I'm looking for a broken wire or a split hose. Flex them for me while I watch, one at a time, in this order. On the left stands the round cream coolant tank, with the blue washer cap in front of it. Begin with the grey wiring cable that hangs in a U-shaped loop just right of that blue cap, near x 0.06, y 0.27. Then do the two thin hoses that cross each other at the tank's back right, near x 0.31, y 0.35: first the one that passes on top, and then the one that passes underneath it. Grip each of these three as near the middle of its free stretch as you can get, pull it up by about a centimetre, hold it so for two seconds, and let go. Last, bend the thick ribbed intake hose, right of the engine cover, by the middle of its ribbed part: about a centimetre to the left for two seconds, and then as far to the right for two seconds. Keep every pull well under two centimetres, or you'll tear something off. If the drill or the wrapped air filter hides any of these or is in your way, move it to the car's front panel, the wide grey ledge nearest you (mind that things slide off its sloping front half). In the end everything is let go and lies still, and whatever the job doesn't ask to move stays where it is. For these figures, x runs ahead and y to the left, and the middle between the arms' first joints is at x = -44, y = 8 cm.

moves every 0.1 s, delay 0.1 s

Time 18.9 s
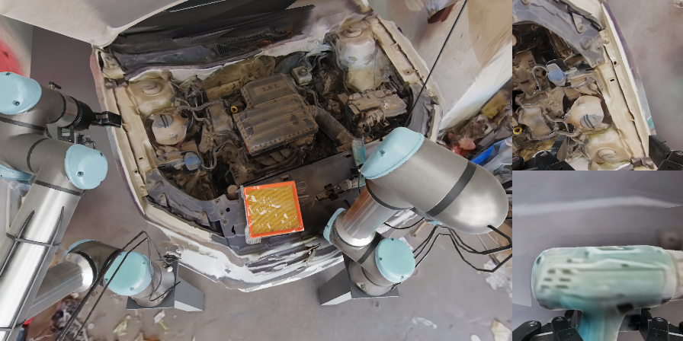C559 R604750403479589542407496463065 L385654384497587549400499495088

R501500501500500500524
R500500501500500500524
R500500500500500500524
R500500500500500500524
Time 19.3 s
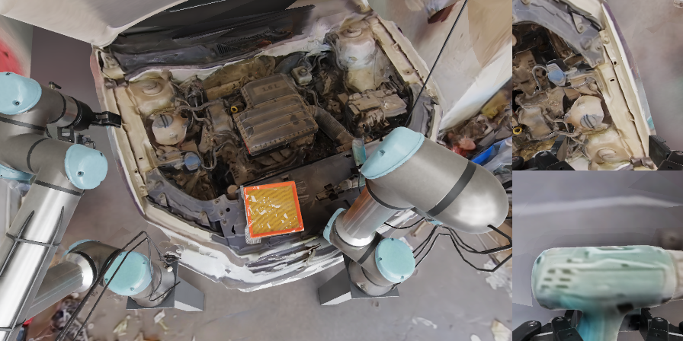C559 R604750403480589542407496463065 L385654384497587549400499495088

R500500500500500500523
R500500500500500500507
hold
hold
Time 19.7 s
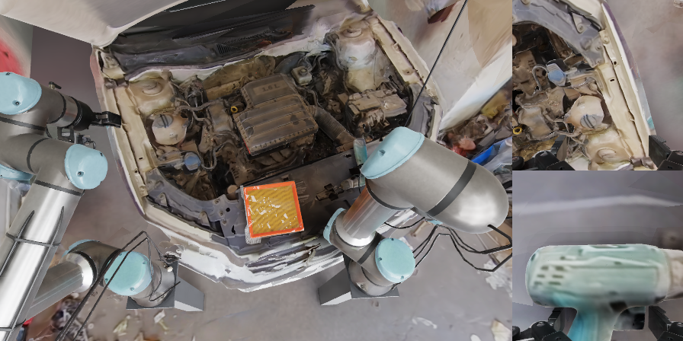C559 R604750403480589542407496463088 L385654384497587549400499495088

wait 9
R501494496
R503487493
R505474487
R508463482
R509443484
R508427487
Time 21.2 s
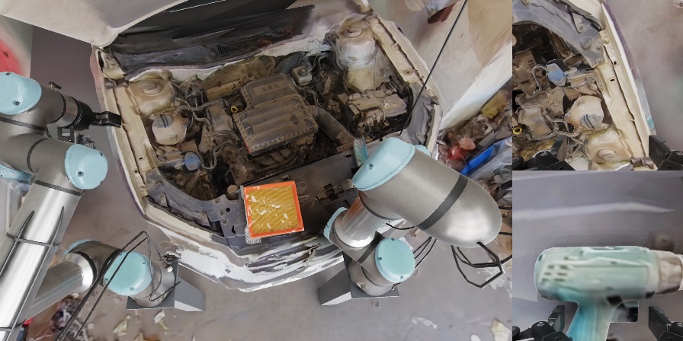C559 R606743400479589541407496463088 L385654384497587549400499495088

R506423500
R503424512
R501443513
R500462511
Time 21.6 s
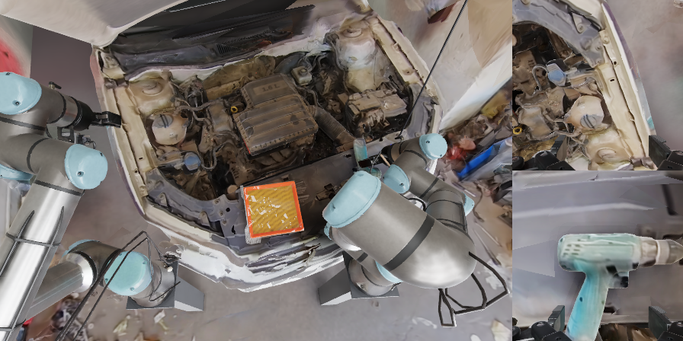C559 R607726400480589542407496463088 L385654384497587549400499495088

R500478507
R500489503
R500495502
R500497501
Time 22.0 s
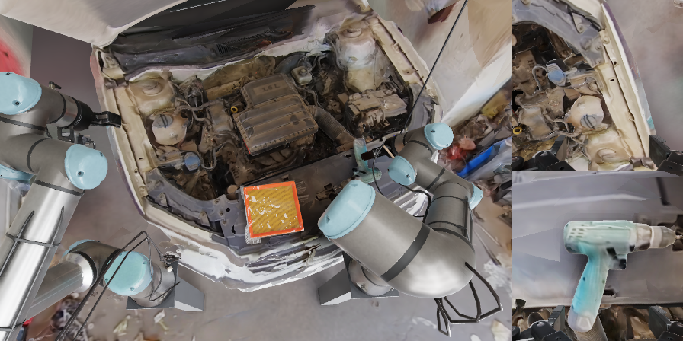C559 R607721402479589542407496463088 L385654384497587549400499495088

hold
hold
hold
hold
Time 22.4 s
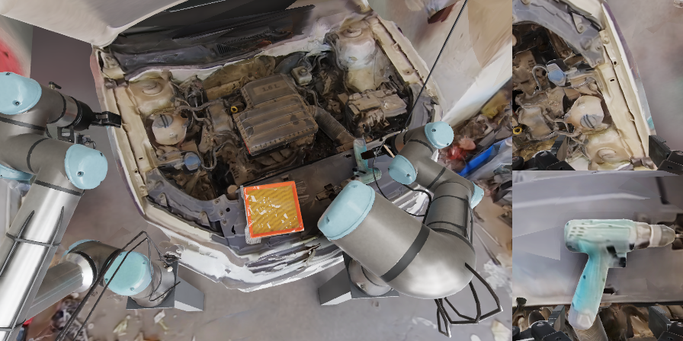C559 R607720402480589542407496463088 L385654384497587549400499495088

hold
L505504506
L517517520497501499500
L537538541495503499500
L561565562491504499500
L585594576488506498500
L573582562490505499500
